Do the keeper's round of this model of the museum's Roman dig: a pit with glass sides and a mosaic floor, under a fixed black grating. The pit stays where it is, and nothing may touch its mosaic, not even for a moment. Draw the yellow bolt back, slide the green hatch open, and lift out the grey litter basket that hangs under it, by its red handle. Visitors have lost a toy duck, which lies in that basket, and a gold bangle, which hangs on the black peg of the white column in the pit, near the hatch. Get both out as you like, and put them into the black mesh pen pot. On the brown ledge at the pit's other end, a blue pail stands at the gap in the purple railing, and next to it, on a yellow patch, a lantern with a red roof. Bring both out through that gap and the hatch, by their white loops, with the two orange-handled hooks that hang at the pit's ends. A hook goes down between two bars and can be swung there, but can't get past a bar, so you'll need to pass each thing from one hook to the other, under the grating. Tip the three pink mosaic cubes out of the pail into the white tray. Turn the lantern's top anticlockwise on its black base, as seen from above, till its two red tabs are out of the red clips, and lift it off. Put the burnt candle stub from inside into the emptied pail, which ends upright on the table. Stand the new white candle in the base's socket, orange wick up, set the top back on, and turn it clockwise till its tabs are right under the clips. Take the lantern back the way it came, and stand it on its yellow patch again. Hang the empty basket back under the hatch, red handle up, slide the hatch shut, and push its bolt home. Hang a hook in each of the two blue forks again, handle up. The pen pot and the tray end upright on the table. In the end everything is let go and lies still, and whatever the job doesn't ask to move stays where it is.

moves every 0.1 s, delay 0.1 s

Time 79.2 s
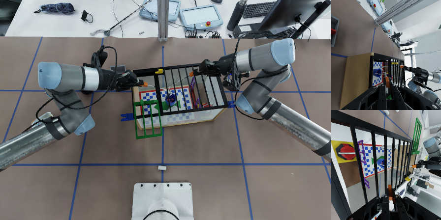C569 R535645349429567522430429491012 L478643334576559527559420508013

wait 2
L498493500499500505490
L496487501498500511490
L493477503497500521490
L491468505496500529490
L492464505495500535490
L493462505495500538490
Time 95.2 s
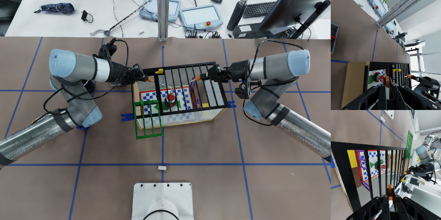C569 R541642341422559521439422491012 L482646341569567526568427509013

L502498481499500501490
L502496480499500502490
L500493482499500503490
L498491485499500504490
L495489489500500503490
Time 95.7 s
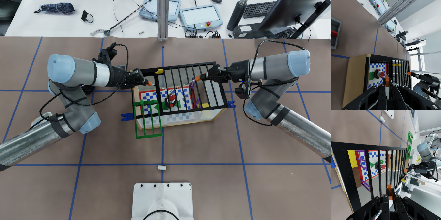C569 R541642341422559521439422491012 L482645336568569526569428510013

L492488492500500503490
L491489495500501501490
R500500500501500499490 L490490497500501498490
R499499500501500497490 L491492499501500496490
R499499500501500495490 L492494499501500494490
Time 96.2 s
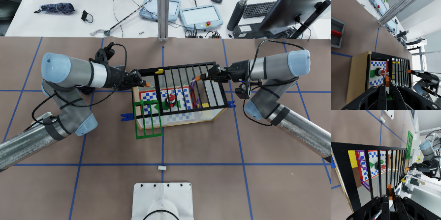C569 R541642341422559520438422491012 L480643333567570525570429510013

R498499500501500494490 L494497500501500492490
R498499500501500493490 L494499500502500491490
R495500500501500492490 L495501501502500491490
R493500499501500490490 L496502501502500491490
R491503499501500491490 L498503500501500492490
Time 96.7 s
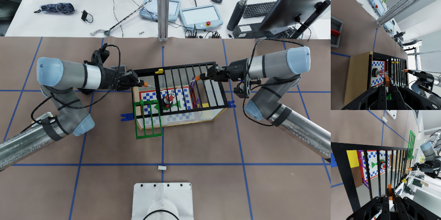C569 R541641341426564521433426491012 L478642333573563527564423509013

R489506498501500493490 L500504500501500494490
R488508498501500496490 L500503500500500496490
R488510499 L501502500
R489509502500500500490
R490509505
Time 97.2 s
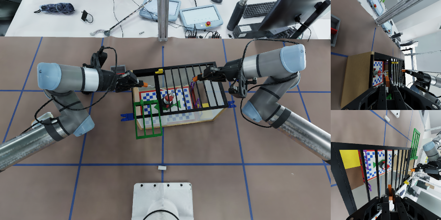C569 R538643341430568522429430490012 L478643333576560527560420509013

R492507510
R494505513500500501490
R495503515
R496502517
R497500519
